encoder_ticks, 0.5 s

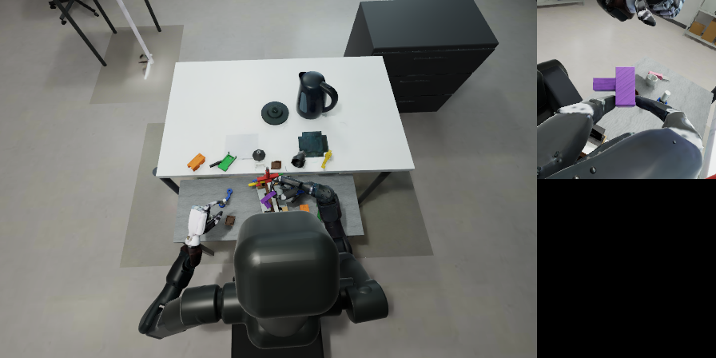R joints -29 -9 3 0 -5 7 57, 393 17 126, -45 81 -37, 80 55 24, 16, tips 0 101 166, -2 142 180, -10 98 117, -31 99 119, -48 100 120. L joints 9 43 -16 -24 29 -10 34, 327 225 161, 62 -70 -35, 55 7 84, 43, tips -8 107 159, -6 173 168, 8 110 110, 33 113 109, 41 114 111. Camera 40 24 1092, 40 1 -92, -2 -100 -2
1718,1945,2085,2047,1995,2125,2697,16,0,101,166,-2,142,180,-10,98,117,-31,99,119,-48,100,120,2152,2540,1862,1771,2382,1939,2431,43,-8,107,159,-6,173,168,8,110,110,33,113,109,41,114,111

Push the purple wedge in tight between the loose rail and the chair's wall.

1716,1913,2106,2039,2058,2136,2664,0,0,101,166,-2,142,180,-10,98,117,-31,99,119,-48,100,120,2082,2532,1781,1686,2608,2037,2325,40,-7,107,159,-6,173,168,8,110,110,33,113,109,41,114,111
